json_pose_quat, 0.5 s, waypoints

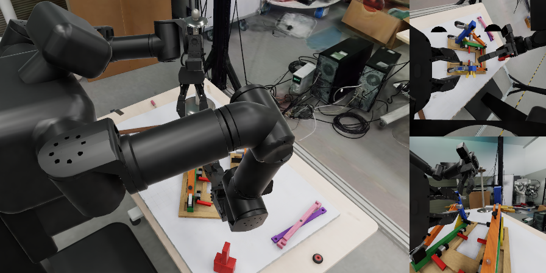R 378 -6 149, 25 94 -21, -12 -19 -97, 32. L 413 122 196, -27 -42 -87, -81 59 -3, 44. Camera -52 -630 977, 40 59 -70, 83 -56 0
{"right": {"position": [0.378, -0.006, 0.149], "rotation": [0.624, -0.769, 0.125, -0.060], "gripper": 0.032}, "left": {"position": [0.413, 0.122, 0.196], "rotation": [0.222, 0.434, -0.863, 0.131], "gripper": 0.044}}

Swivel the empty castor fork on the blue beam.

{"right": {"gripper": 0.033}, "left": {"position": [0.407, 0.115, 0.179], "rotation": [0.226, 0.431, -0.864, 0.129], "gripper": 0.045}}
